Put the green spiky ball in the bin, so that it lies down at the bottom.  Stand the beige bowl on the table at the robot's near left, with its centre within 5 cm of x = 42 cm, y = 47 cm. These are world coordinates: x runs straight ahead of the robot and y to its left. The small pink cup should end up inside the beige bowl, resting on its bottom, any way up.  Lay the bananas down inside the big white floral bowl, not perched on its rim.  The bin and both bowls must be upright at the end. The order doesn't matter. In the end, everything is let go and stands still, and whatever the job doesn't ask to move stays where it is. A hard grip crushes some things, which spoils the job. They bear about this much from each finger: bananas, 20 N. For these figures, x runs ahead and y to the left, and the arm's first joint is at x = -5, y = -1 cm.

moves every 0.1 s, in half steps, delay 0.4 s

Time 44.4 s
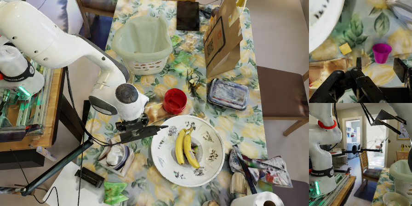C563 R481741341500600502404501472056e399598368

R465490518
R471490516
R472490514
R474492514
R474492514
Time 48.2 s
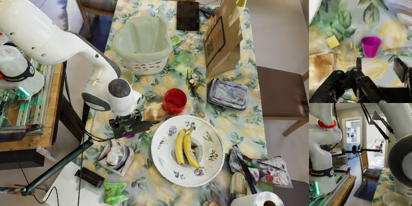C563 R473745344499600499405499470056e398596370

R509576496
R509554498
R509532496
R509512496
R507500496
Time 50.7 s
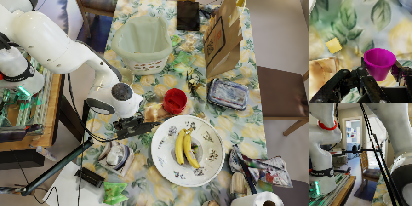C563 R476754348501600499404501471042e403602369

R463474600512512501490
R466472599512514501490
R466472597510514500490
R467472595511514498490
R468472597511512498490
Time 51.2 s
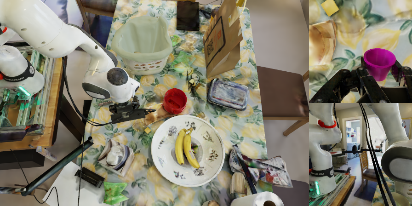C563 R470749366500600506402501478042e398595374

R469474595509512498490
R469474595508512500490
R470474591508512500490
R471474586508512500490
R478478565506510499490
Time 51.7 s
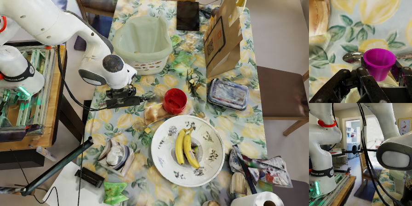C563 R466746384500599512401502485042e395591379

R481480553504508499490
R483482545505508497490
R485482544505508497490
R486484540504506499490
R488484532
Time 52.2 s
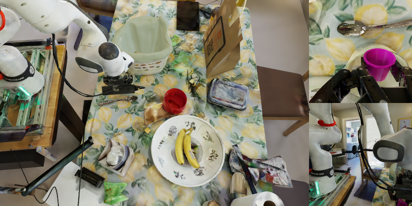C563 R462744399500599517400502491042e393588383

R489484526
R490486524502504499490
R490486524
R492486525502506499490
R493486521
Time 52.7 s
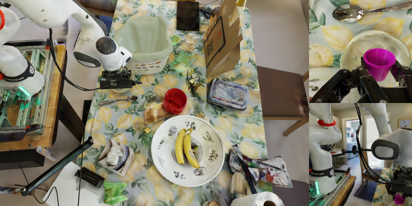C563 R460742406501598519400502494042e391587385

R494488515
R496488509
R496488507
R496488507
R496490507
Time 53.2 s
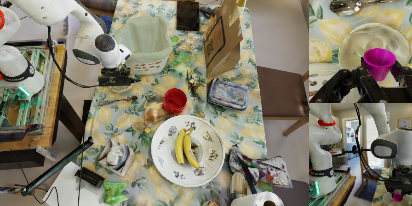C563 R459742409501598520400502496042e391587386

R497490505
R498494501
R499496498
hold
hold
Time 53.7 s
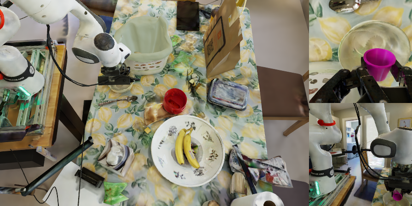C563 R459741411502598521400502497042e390586387

hold
hold
hold
hold
hold
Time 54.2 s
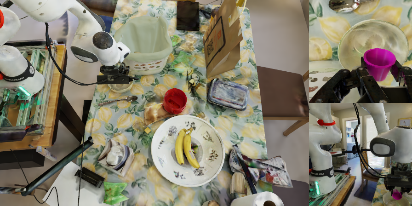C563 R459740410502598520400503498042e389585388

R501518504500508502490
R500532508499516504490
R501558515498532508490
R501582521498544510490
R501590523497546512490
R505592522497542512490
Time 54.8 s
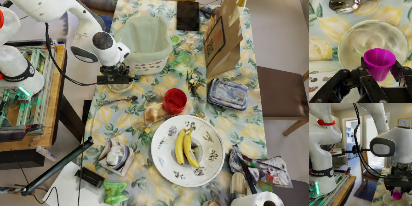C563 R458740410502598520400503499042e390586388

R510592519498534510490
R515594516496526507490
R516572510497518503490
R515552506497510503490
R514530501498506501514
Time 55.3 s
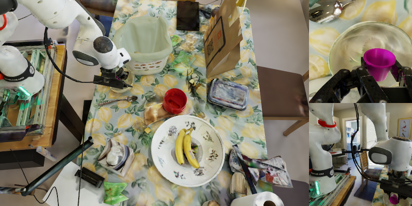C563 R457752413502598519402497522042e399591388

R515518497498504501509
R513512497498504501509
R511512498
R506512499
R502510500
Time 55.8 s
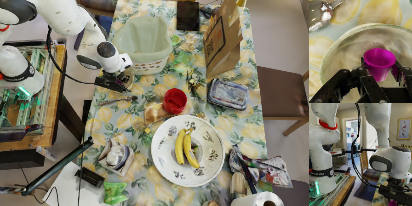C563 R457760415501598518405496529045e407598389

R500506502
hold
hold
hold
hold
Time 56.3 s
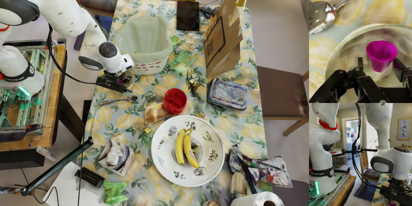C563 R459762415501598517405496531051e408599389

R497474495501508504500
R498452491500514510500
R498414483500526518500
R500380473501536523500
R516378461500542525481
R526392453500546527481
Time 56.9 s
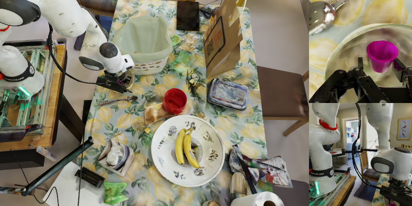C563 R459762415500598517406494533051e408599389

R542426444500544527485
R553460443502542527495
R548484456503534521500
R545512468504528519500
R539532476504526519500
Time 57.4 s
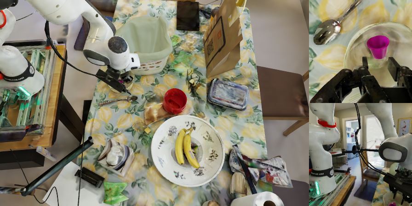C563 R462746408490598518417482553035e398591391

R522560495503518515500
R506582510502510511500
R492590523502504507500
R489590528
R495564521
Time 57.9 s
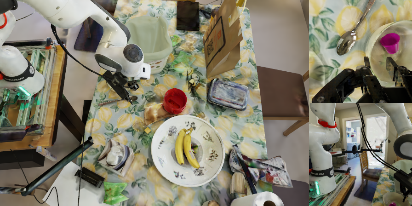C563 R470743399482596521434473570033e401593389

R503536513
R509514506
R511500505
R509498504501500496467
R505498503500500498467
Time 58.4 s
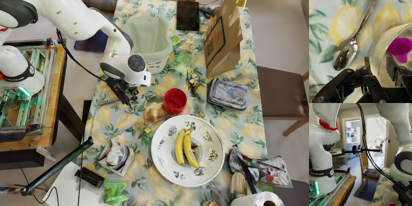C563 R468757402478595522437469571033e409601387

R503500505500500498471
R501500504500500498480
R501500504500500498489
R499500504502500500495
R497500503502500500495
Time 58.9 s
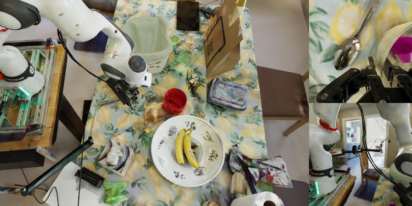C563 R469758402479595522437469571015e411602387

R497500503502500500495
R497500503
R497500503
R497500503
R497500503
R494482499
R489466493
R472442481
R452420470
R453424472
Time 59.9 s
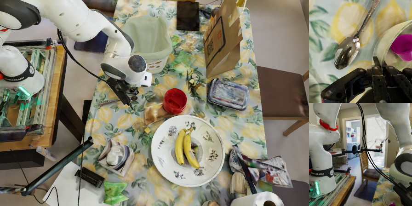C563 R469758402479595522437470571005e410602387

R462436480
R474454489
R480468497
R488478497
R497486497
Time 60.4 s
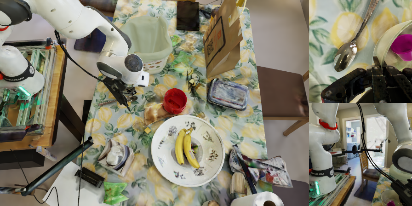C563 R466753399480595522437470572005e406598387

R501494496
R503498497
R504502499
R504504501
R504504501
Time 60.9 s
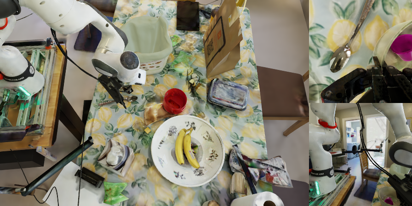C563 R463748399479595523437469571005e402594388

R504504501
R504504501
R504504501
R504504501
R504504501
R504504501
R504504501
R504504501
R504504501
R504502501
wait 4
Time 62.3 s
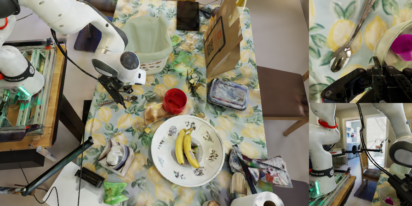C563 R463748398479595523437469571005e402594388

hold
R475498508498502500495
R453496515498504500495
R429492530498506500495
R412486538497508497495
R406478539497508497495
R409470546495508495495
R413464551493508494495
